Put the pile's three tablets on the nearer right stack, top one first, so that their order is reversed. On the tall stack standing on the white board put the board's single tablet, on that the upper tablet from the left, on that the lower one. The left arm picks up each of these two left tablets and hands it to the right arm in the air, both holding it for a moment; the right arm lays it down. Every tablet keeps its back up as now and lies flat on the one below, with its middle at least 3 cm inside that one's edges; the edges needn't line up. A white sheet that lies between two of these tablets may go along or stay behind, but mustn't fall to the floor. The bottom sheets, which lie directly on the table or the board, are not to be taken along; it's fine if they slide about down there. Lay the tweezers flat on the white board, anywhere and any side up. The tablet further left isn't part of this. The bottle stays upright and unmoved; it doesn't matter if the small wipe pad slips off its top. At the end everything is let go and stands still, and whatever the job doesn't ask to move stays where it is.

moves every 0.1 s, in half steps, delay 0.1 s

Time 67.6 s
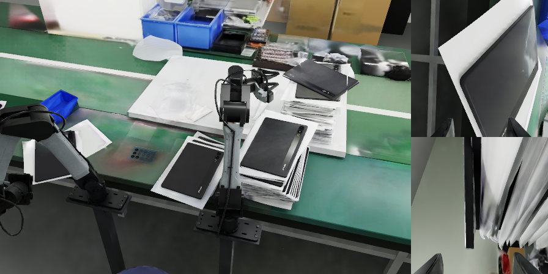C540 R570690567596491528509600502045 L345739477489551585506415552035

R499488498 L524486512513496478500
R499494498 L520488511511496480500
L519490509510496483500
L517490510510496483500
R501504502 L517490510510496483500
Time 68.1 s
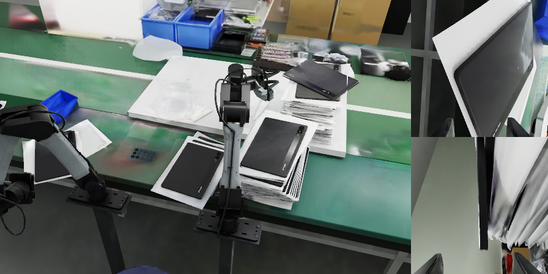C540 R570688567596490528509599504045 L346739478490550586503414551035

R501504502 L515488508510496485500
R501504502 L515490508508498485500
L515490508508498485500
L515488508508498485500
L515490508508498485500
L515490508508498485500
L515488508508498485500
L515488508508498485500
L515490508508498485500
L515488508508498485500
L515490508508498485500
L515490508508498485500
L515488508508498485500
L515488508508498485500
L515488508508498485500
L515488508508498485500
L515490508508498485500
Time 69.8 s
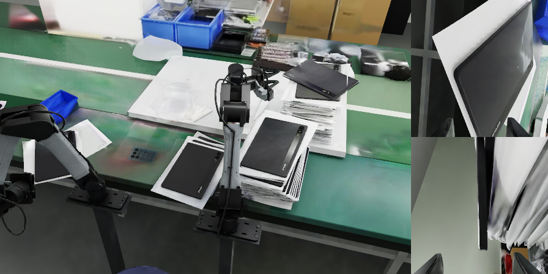C540 R570688567596490528509600503045 L347738478491550586502414551035

L512490507509498487500
L510492506508498490500
L507494504506498490500
L505496505504498493500
L505496503504498493500
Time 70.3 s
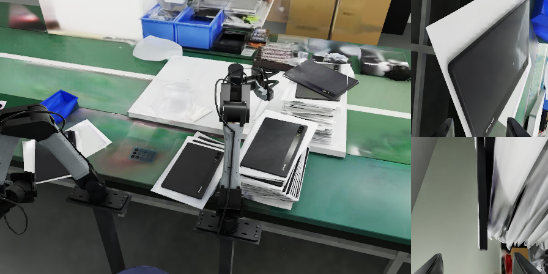C540 R570688567596490528509600503045 L348738478492549587499413549035

L505496503505498495500
L505496503505498495500
L505496503505498495500
L505496503505498495500
L505496503505498495500
L505496503505498495500
L503496503505498495500
L503498503
hold
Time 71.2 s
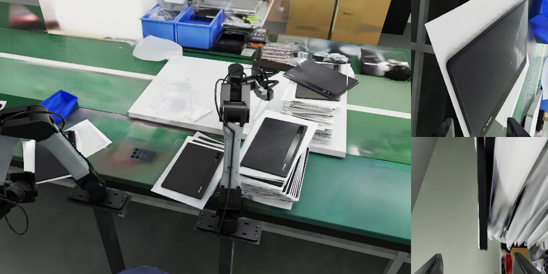C540 R570688567596490528509600503045 L348737478492548587497412548035

hold
hold
R448486499496490501500 L498506507520502505500
R397472501493482504500 L494516510540506512500
R356456495493474504500 L489532507549506512500
R330436490499468504500 L482538503547504514500
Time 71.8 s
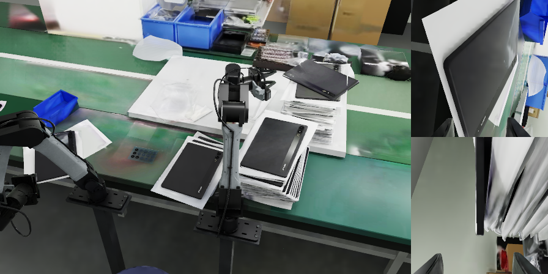C540 R564688568594492532509600500045 L349740480494537593494407536035

R336430474502468506506 L479536508539502514500
R351440463502470506506 L478536512534500510500
R360452450499472504505 L488530526522500511500
R361458444499470504500 L498522538512502513500
R361464436497470505500 L498504546504504514500
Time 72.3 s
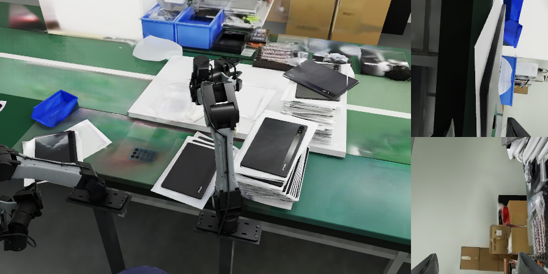C540 R530675565584494554506600502052 L346751481492513599494401513035

R362466427499468504500 L494496547499504511500
R366474418499468504505 L498496546498504507500
R370486410499466504505 L502494545497506505500
R377496403497466503505 L500494529498506507488
R383500395497464503500 L496494516496504509489
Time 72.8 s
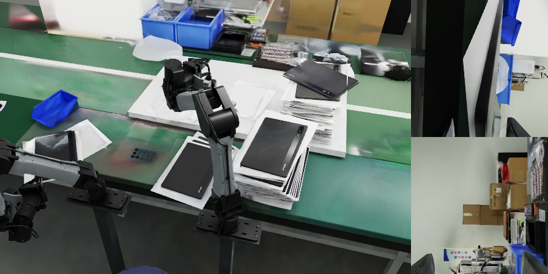C540 R497669551566496575504600503058 L347751491495511599494401510029

R392504384497464503500 L495498503496504507482
R399506378497462505500 L498500499495504505488
R412510370497462505500 L502496499497506505482
R419516368497460503500 L506496498497508505488
R432524361496460501506 L505500488495510505493
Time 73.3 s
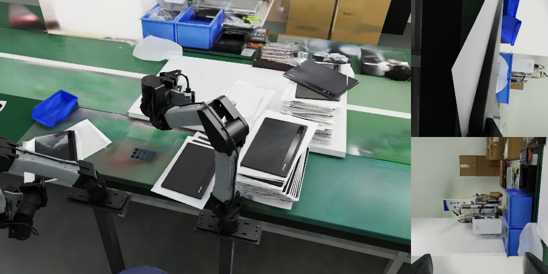C540 R475669530543498590502600502059 L347751492494510599494401510008

R439530359496458501506 L506504478497510505493
R453538355496456501506 L504506468497508505493
R465542354496454501500 L505508464497506505493
R477548353498450501500 L506508476497506505514
R484552355498448501500 L507506486495508505506
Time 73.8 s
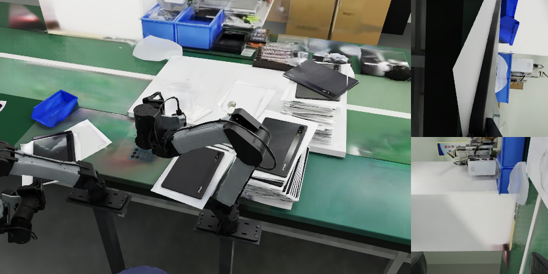C540 R461674501509500600501600500067 L346751488494510599495401510008

R497542405498466501500 L505504497495506505515
R507524455498486501500 L505502503495506505508
R506514492 L503500512495504505506
R502512499 L503496520495504505500
R502510499 L505494526495506505500
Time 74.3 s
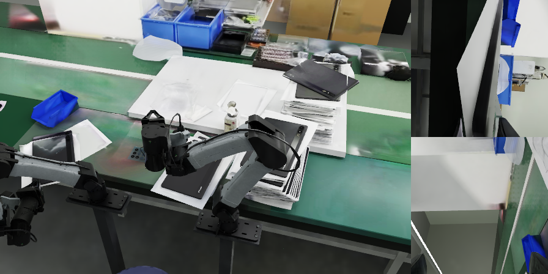C540 R458678486488500599501600500067 L346751487492510599494401510024

R502508499 L501490527496508507500
R504504499 L499486519497506505492
R504504499 L499482511499504502492
R506504498 L501482504497504503489
R506502498 L502482501497506505493
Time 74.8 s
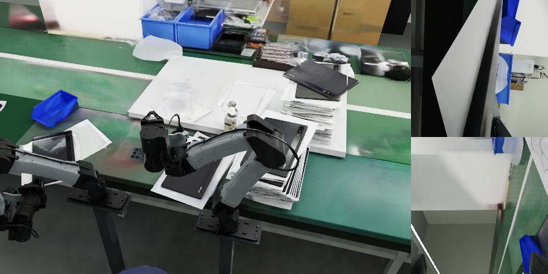C540 R458679486488501599502600500067 L347751490494510599494401510015

R506502498 L502482501497506505487
R506502498 L503482503497506505490
R506502498 L505482503497508503492
R506502498 L505484503497508503492
R506502498 L502490501497506505493
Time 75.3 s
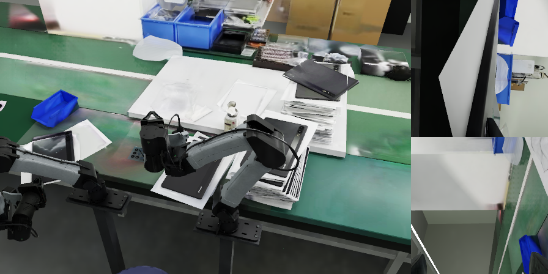C540 R458679486488501599502600500067 L347750490494511599495401510009

R506502498 L501496502497506505493
R504502499 L502498501495508505493
R504502499 L502496501495508505493
L501496502495508505493
L501498502495508505493
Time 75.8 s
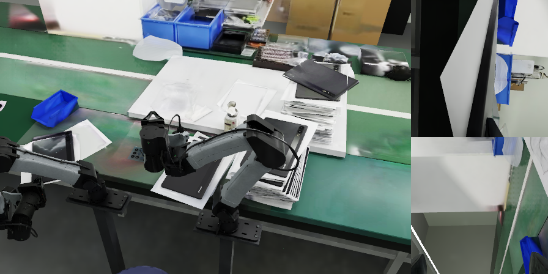C540 R458679486489501599501600499067 L346749490494511599495401510008

L502498501495506505493
L502498501495506505493
L502496501495508505493
L502498501495508505493
L501498502495508505493
L502498501495508505493
L502498501495506505493
L502498501495508505493
L502498501495508505493
L491422506507496480493
L482346511517484454493
L484306533516484460493
L487298553514484467495
L506322577516492475495
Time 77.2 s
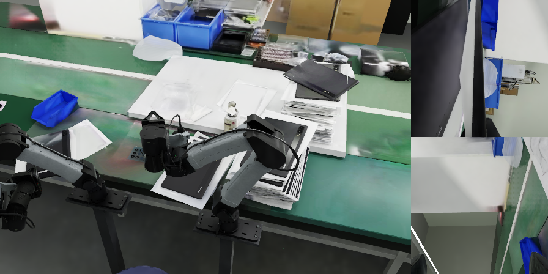C540 R458679486490501599501600499067 L345733491491510599492401509006

L523344587516498481495
L542376596514514482495
L552394602509526487495
L561400612509540494495
L567396619508546500495
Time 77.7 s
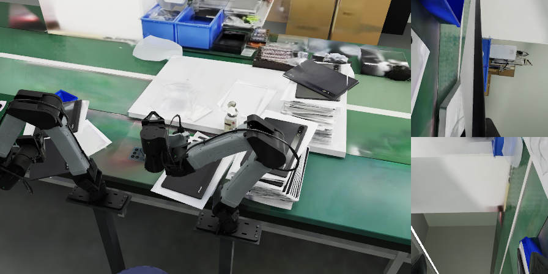C540 R458679486490501599501600499067 L356709512511510599492401511006

L580382615511548503495
L593370608516548506495
L611370590518548506495
L622372577521550501495
L631374562523552500495
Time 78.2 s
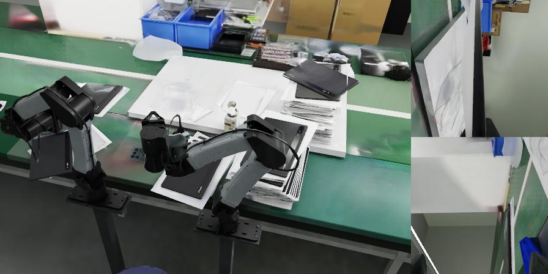C540 R458679486490501599501600499067 L376696530545514588502401514006

L636370553525554500495
L645366532529556499495
L653360515531558500495
L652362495533556499495
L650368481533552501495
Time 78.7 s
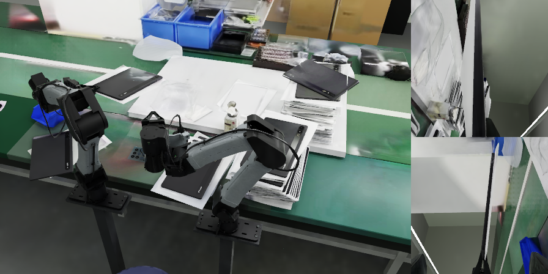C540 R458679486490501599501600499067 L405681539573512568505401511006

L638380459537550500495
L626384446545548505495
L617402434552546507495
L612418424556546508495
L596444427549540505495
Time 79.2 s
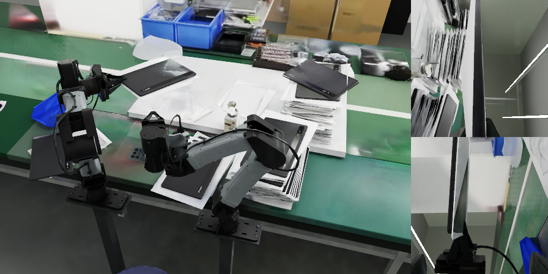C540 R458679486490501599501600499067 L431671533590503543502400503006

L580458435542532503495
L551480457527520501495
L529500476515512500495
L511512493506504500495
L505518505502502499495
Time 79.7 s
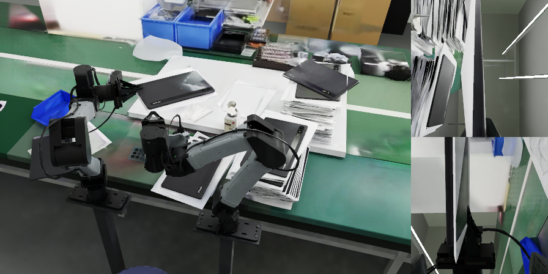C540 R458679486490501599501600499067 L444675524597501523500400503006

L503502505508500500495
L504486501517500502495
L505464497526500503495
L505456495532500504495
L505456495532500504495
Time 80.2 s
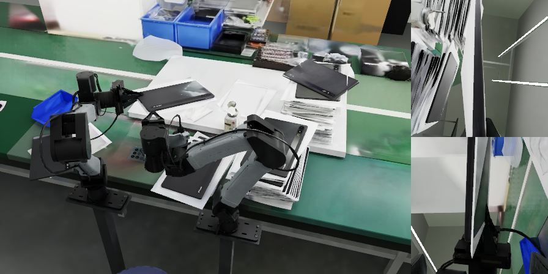C540 R458679486490501599501600499067 L444682525597502523498401516006

L505454495534500503495
L505454495534500503495
L505454495534500503495
L505456495532500504495
L505456495532500504495
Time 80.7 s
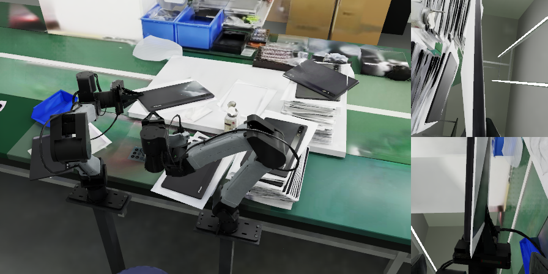C540 R458679486490501599501600499067 L444682525597502523498401516006

L505456495532500504495
L505456495532500504495
L505456495532500504495
L500500500500500500495
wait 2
L501480498515500502495
L501468498526500503495
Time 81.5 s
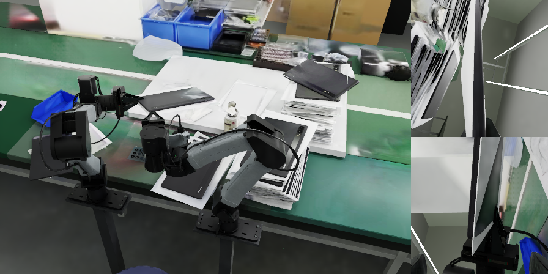C540 R458679486490501599501600499067 L444686525597503523497404527006

L502466499526500503495
L502466499526500503495
R489512522488496495500 L502466499526500503495
R478524543474492488500 L502466499526500503495
R473506561469494494490 L502466499526500503495
R470494564468494498490 L502466499528500503495
